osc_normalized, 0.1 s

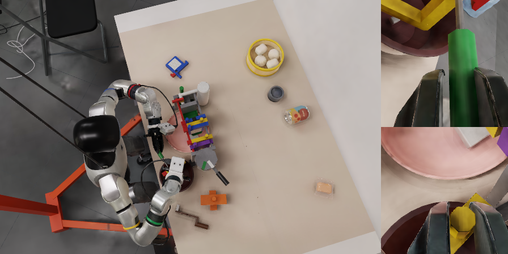R 245 -74 127, 32 69 -65, 90 -43 -1, 12. L 177 -3 106, -6 -92 -39, -72 -23 66, 15. Camera 224 -340 1413, 7 29 -95, 97 -24 0

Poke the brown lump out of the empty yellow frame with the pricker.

[0.000, 0.000, 0.000, 0.000, 0.000, 0.000, 1.00, 0.002, -0.011, -0.004, 0.000, 0.000, 0.000, 1.00]
